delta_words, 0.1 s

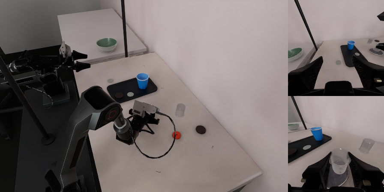R 32 648 593, 45 25 86, 89 -2 -46, 44. L -310 537 840, 89 26 37, 39 0 -92, 94. Camera 702, 0 69 73, 100 0 0

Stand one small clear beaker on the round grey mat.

R left 7 down 6 near 11 tipnear 1 tipleft 1 close 14
